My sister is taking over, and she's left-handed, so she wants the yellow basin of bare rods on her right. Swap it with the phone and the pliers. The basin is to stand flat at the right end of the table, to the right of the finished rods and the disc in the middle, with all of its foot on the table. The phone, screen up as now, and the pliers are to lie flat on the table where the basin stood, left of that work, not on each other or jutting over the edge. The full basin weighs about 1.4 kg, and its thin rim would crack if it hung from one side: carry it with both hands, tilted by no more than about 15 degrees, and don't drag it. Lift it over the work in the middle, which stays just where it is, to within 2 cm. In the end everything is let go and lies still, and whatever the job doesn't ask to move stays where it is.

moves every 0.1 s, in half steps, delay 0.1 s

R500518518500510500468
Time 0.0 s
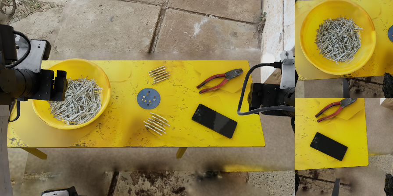C564 R574640318505589546600499492094 L439640327506588547599499489094

R499538538500518500468
R499556556502528500484
R502558570504536498500
R510546569508538497500
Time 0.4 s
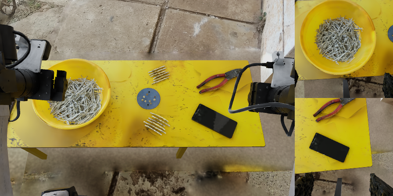C564 R572649322507591542599499485063 L439640327506588547599499489094

R511544573510542497500
R513546576510544497500
R510546571510544497500
R509550573510544497500
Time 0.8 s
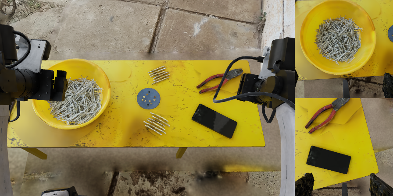C564 R572657331514590541596498471063 L439640327506588547599499489094

R509552573510546497500
R510548569510544497500
R510552571510544497500
R510554569510546497500
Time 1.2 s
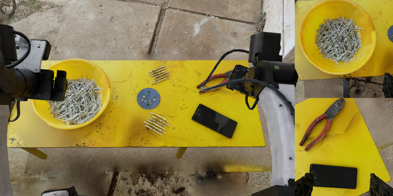C564 R572666341522590538589497455063 L439640327506588547599499489094

R508550567508544497500
R506552569508544497500
R507546573511544495500
R507532573515542493500
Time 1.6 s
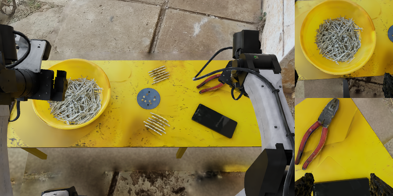C564 R572678350529591531579495439063 L439640327506588547599499489094

R507532575515544493500
R505534575515544493500
R506534571512542495500
R505534559511538495500
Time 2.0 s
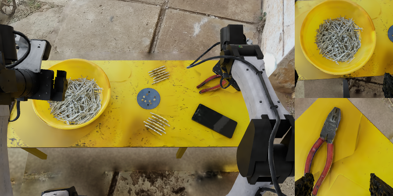C564 R572688362536589527565496424063 L439640327506588547599499489094

R506528549509534495500
R506520541507530495500
R505518531505526494500
R505512516501520494500
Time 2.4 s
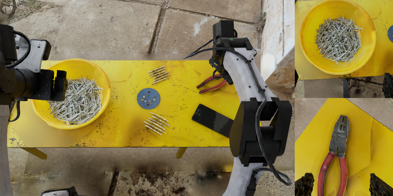C564 R573693370540588526555500416063 L439640327506588547599499489094

R503512506499518494500
R502510504497514494500
R502512502495512493500
R502516502494512495500
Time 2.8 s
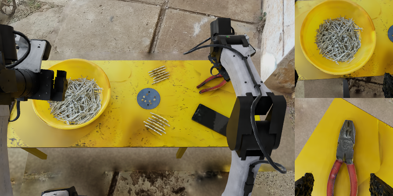C564 R573694373541587526550502414063 L439640327506588547599499489094

R502516500492512495500
R502516498492512495500
R503512494493510493500
R503508488493508493500
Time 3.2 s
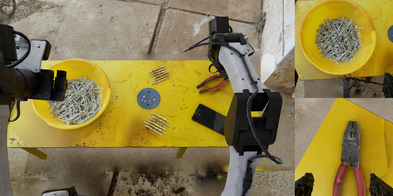C564 R573696375542587525547503412063 L439640327506588547599499489094

R503504486493506493500
R503502488493504493500
R501504488491504493500
R501504488491504493500
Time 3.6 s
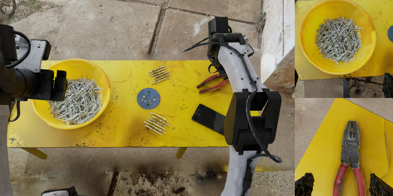C564 R573697375542587524546502411063 L439640327506588547599499489094

R501504488492502495500
R503504488494502497500
R503502492
R502502496
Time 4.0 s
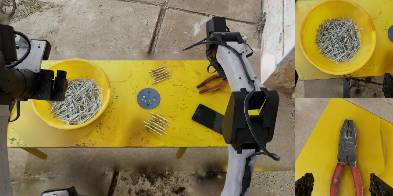C564 R573697374544587521545499411063 L439640327506588547599499489094

hold
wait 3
R510522503
R518540504
R520542504
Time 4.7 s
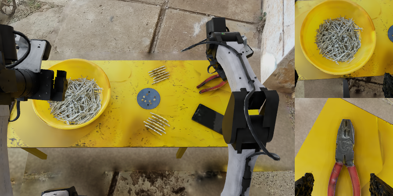C564 R573698373545587520545498411063 L439640327506588547599499489094

R521548508
R525542512504502500500
R527538515
R525534512
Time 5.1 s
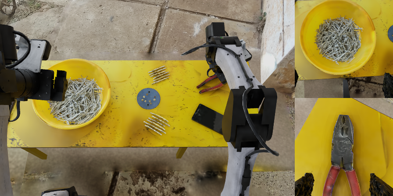C564 R574703373545587519544497410063 L439640327506588547599499489094

R521530512
R519526510
R519526510
R519528510
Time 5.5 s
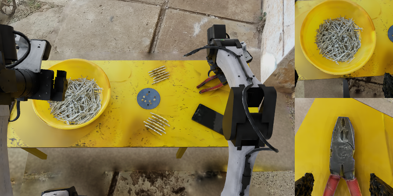C564 R576707374545587519542498409063 L439640327506588547599499489094

R521528510
R517524508
R516518505
R512514505
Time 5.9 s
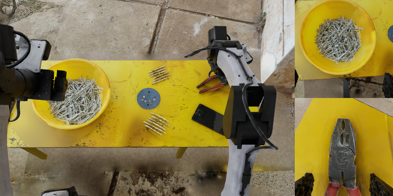C564 R577709375546587519542498409063 L439640327506588547599499489094

R512512503
R512512503
R512512503
R508508503
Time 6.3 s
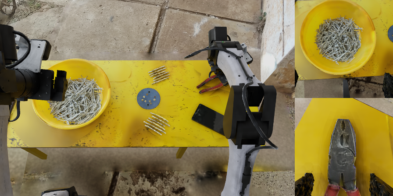C564 R578710375546587519543497410063 L439640327506588547599499489094

R504504504
R498502504
R496500504
R496500502
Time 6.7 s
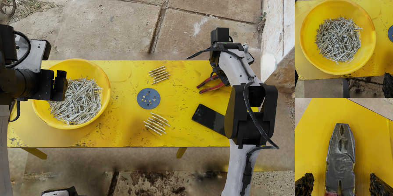C564 R579710375546587520544498410063 L439640327506588547599499489094

hold
hold
hold
hold
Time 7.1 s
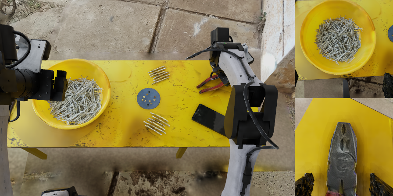C564 R579710375545587520544498410063 L439640327506588547599499489094

R500500498498500500460
R500500498498500500460
R500500498498500500460
R500500498500500500470
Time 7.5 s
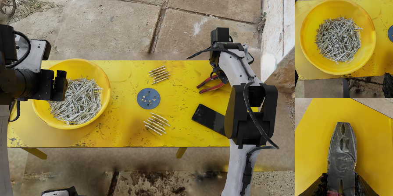C564 R579710375545587520544498410031 L439640327506588547599499489094

R500500498500500500470
R500500498498500500470
R500476498
R500452500500498500490
R488420497500486500490
R478388496502476498490
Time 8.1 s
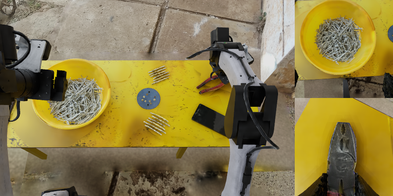C564 R578710374544588518545496411031 L439640327506588547599499489094

R455382488506468499490
R431376482512464499490
R418380478516464499490
R404400479516462499490
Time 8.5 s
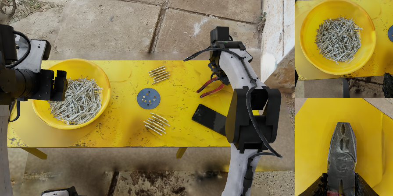C564 R572703369541589520557493418031 L439640327506588547599499489094

R404422479516462499490
R407434479516464499490
R411434486520464502490
R408428494524464502490
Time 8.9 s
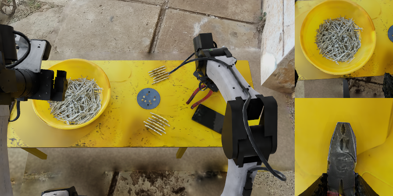C564 R558703361536590523571489431031 L439640327506588547599499489094

R408424496528466503490
R406426493528466505490
R406430491526466504490
R406432491526466506490
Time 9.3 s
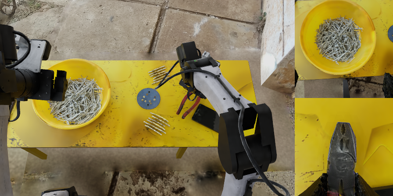C564 R544702356531590530583490444031 L439640327506588547599499489094

R404432491526464506490
R404434491525464508490
R402434491523466508490
R401434489523466508490
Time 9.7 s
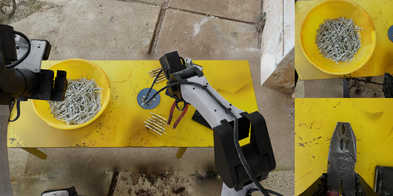C564 R533701351525591534590491458031 L439640327506588547599499489094

R401436487523466510490
R401436485523466510490
R401436485523466512490
R401436485523466512490
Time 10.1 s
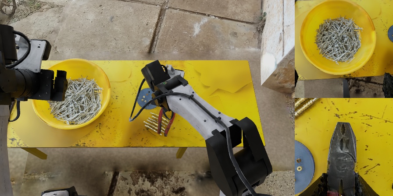C564 R519701345519591538596491474031 L439640327506588547599499489094

R399436483521466514490
R399436483521466514490
R397436483521466514490
R395434482521466514490
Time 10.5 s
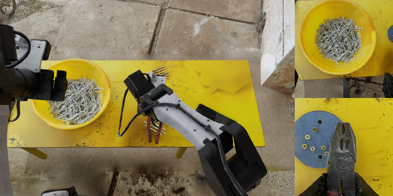C564 R505701338510591540599491494031 L439640327506588547599499489094

R393442482519464516490
R393450484518464518490
R402454493518468518490
R416474500518474518490
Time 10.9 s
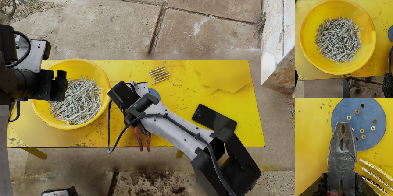C564 R492701332502591542599493511031 L439640327506588547599499489094

R431492506517480516490
R443506509515486513490
R457516510513490511490
R463514511513492511490
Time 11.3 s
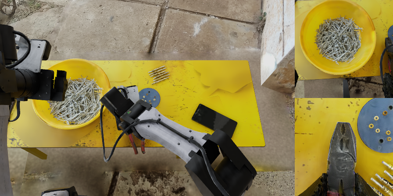C564 R487704331498590543598494517031 L439640327506588547599499489094

R467502513513494513490
R464494517515496513490
R464488517515496513490
R466488515513496513490
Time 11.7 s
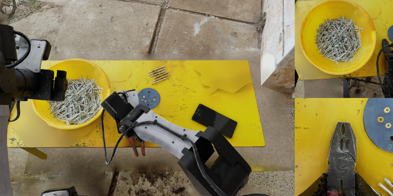C564 R487709330497590543598494519031 L439640327506588547599499489094

R469490513513496513490
R469492513513496511490
R471494511511496511490
R473494508509496509490
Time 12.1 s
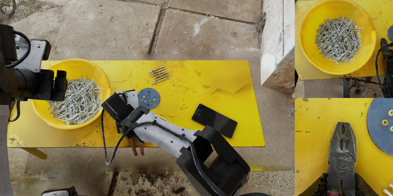C564 R486710332495589545598496518031 L439640327506588547599499489094

R476492504507496509490
R478490504507496507490
R480490502505496507490
R480490502505496507490
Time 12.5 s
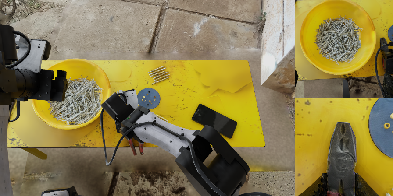C564 R486711332495589546598496518031 L439640327506588547599499489094

R480490502505496507490
R480490502505496507490
R482490502505496507490
R488490505506498505490
R493490507
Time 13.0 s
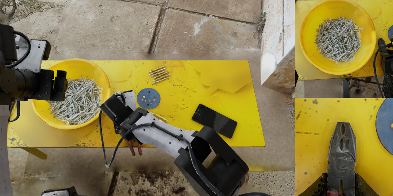C564 R484711331492588547598498520031 L439640327506588547599499489094

R497490508
R497492506
R500492504
R500494504
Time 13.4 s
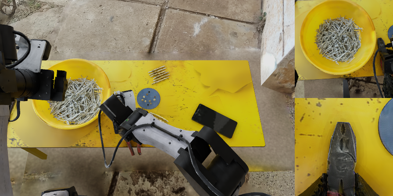C564 R483710332492588547598498521031 L439640327506588547599499489094

R500494504
R502494502
R502494502
R502494502
R502494502
R502494502
R502494502
R502494502
R502496502
R502496502
R500496502
R500496502
R500496500500500500540
R500494500500500500540
R500496500500500500532
hold
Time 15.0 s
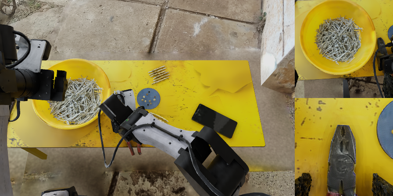C564 R483709333492587549598498520069 L439640327506588547599499489094

R500476496
R500450496
R518420496494492497500
R537402491490482495500
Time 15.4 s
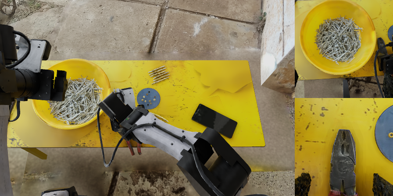C564 R482703333490586551598499521069 L439640327506588547599499489094

R570432484487474491500
R592472480481470488500
R601510475477468484500
R602538463474466482500
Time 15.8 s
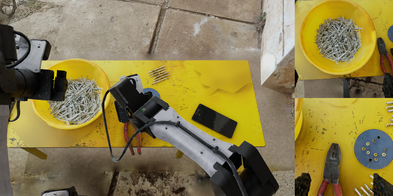C564 R492689336485584552595498530069 L439640327506588547599499489094

R596544461473462484500
R590536462475462488500
R587530466477462492500
R585528466476460494500
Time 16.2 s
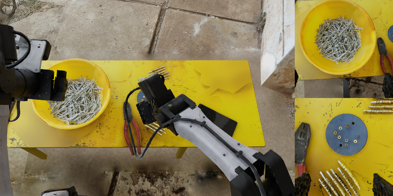C564 R508691335485588546591493542069 L439640327506588547599499489094

R584530461476460494500
R582532459476458494500
R580530457476458496500
R578530457476458496500
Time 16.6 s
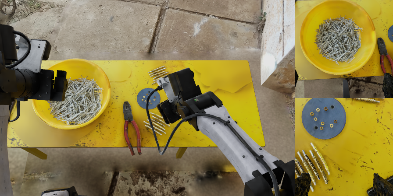C564 R522691335484590541585491553069 L439640327506588547599499489094

R578530455474458498500
R577530453474458498500
R571528452474458500500
R568524454474458502500
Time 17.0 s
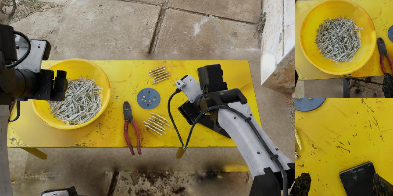C564 R537693334484592535576489564069 L439640327506588547599499489094

R568522458476458504500
R562518463475460506500
R551522467475462506500
R535526465475466508500
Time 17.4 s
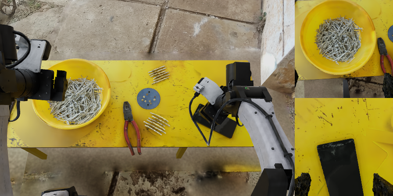C564 R554692333484594530564487576069 L439640327506588547599499489094

R525528464475470510500
R517524465477476512500
R505522468477482514500
R499522470478486516500
